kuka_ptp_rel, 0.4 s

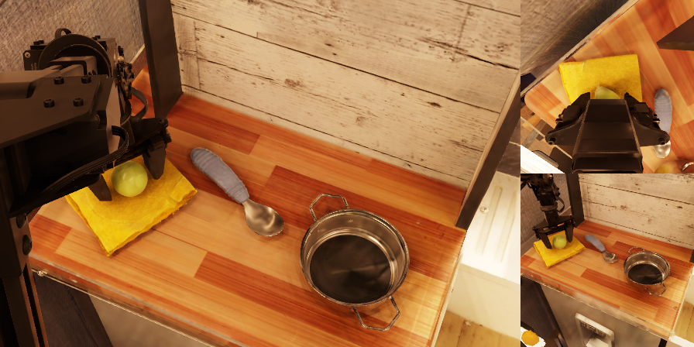R joints 29 27 17 1 48 -26, 299 162 27, 0 -1 -100, 81 -58 1, 43. Camera -6 -124 605, 51 24 -82, 42 -91 0

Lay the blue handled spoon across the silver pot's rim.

PTP_REL {A1 -1.21, A2 -3.43, A3 -2.29, A4 0.46, A5 6.65, A6 -1.89}
GRIP(43.6)
